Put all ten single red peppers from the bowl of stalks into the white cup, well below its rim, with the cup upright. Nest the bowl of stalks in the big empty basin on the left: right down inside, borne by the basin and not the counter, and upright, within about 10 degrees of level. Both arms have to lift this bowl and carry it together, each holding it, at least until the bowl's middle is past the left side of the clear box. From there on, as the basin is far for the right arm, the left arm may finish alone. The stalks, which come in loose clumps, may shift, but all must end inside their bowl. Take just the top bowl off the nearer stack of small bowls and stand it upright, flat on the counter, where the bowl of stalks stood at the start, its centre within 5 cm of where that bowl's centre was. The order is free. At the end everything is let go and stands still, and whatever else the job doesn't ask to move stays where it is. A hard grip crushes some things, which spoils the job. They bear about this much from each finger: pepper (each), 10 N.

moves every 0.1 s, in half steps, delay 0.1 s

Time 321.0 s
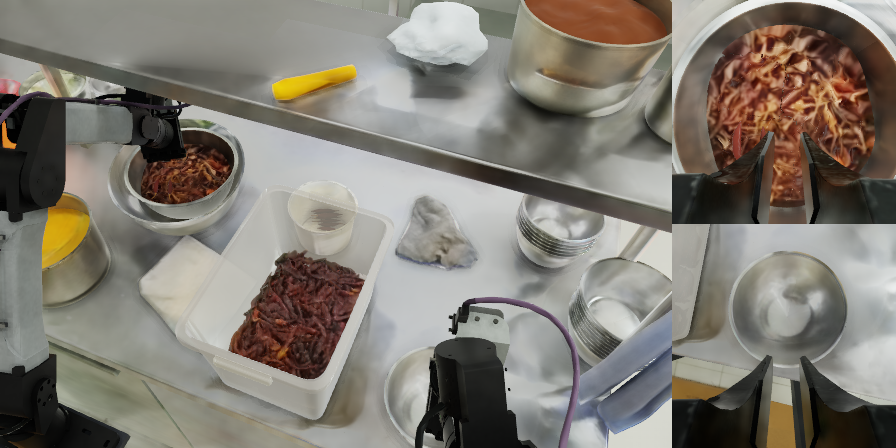C551 R535666310512569572599500484021 L413685443492572569598495517021

L482546471485494505500
L489520486492496503500
L496498499
L499492506
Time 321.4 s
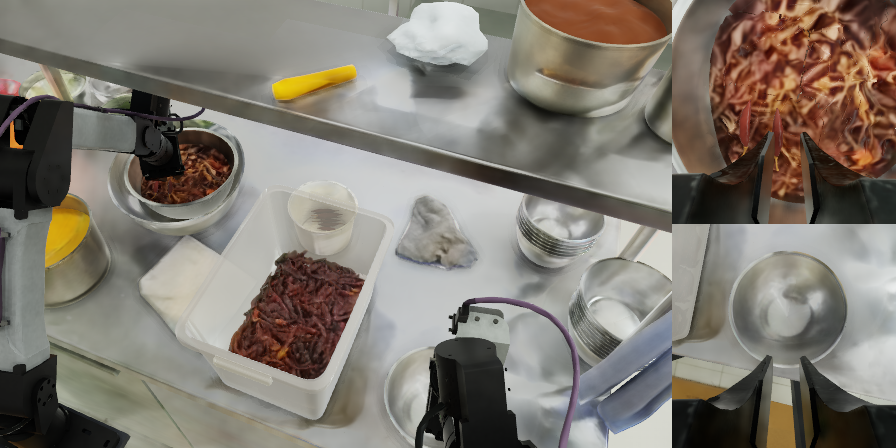C551 R535666310512569572599500484021 L411693438487578561598500521021

L503492506
L503492506
L503492506
L503492506
L503492506
L503492506
L503492506
L503492506
L503492506
L503492506
L503494506
L503494506
L503494506
L503494506
L503494504
L502496502
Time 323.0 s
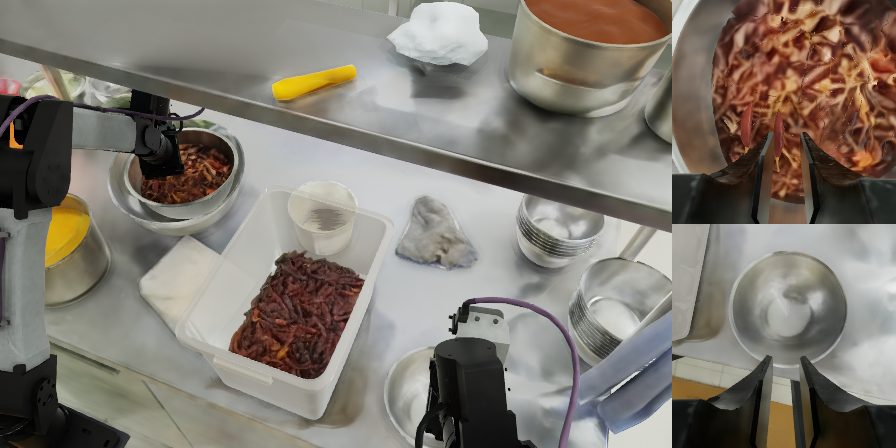C551 R535666310512569572599500484021 L411692438487578562598500521021

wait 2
L497514496498496498500
L492528491494490499500
L490538490492488499500
L489548486490486500500
L489548484490488502500
